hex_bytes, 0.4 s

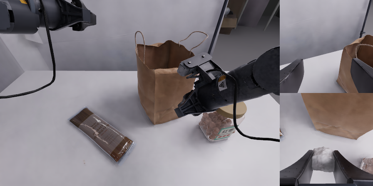R 123 279 256, -30 83 47, 85 2 52, 25. L -147 85 367, 36 35 87, 92 -1 -38, 61. Camera 479, -1 67 74, 100 2 0

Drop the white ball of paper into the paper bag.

BCA85A57C7FDA087CBDBE800800800800800800608
